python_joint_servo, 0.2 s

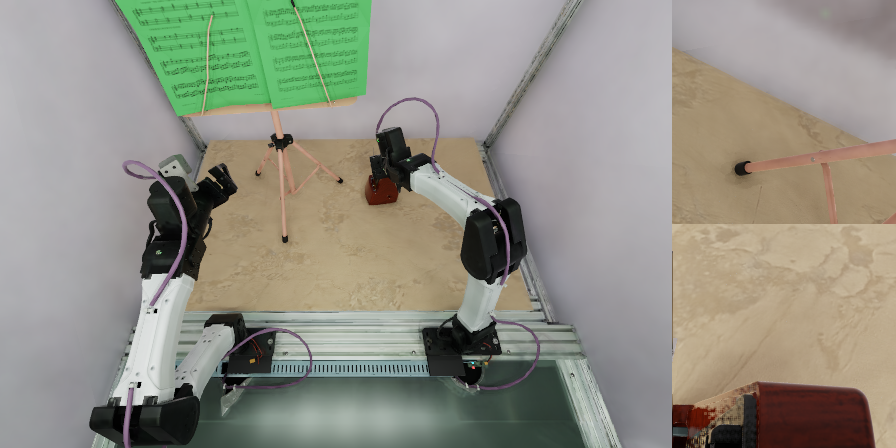R joints 26 110 90 -24 22 5, 499 -131 178, 76 -6 -65, 11 -97 21, 67. L joints 1 49 53 -21 -5 -27, 315 330 329, 95 12 -28, 23 -88 41, 87. Camera -111 26 845, 50 1 -87, 0 -100 -1
right.servo_j([0.449, 1.917, 1.566, -0.424, 0.391, 0.082])
right.gripper.move(0.067)
left.servo_j([0.014, 0.852, 0.933, -0.368, -0.096, -0.464])
left.gripper.move(0.087)

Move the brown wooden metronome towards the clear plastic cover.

right.gripper.move(0.065)
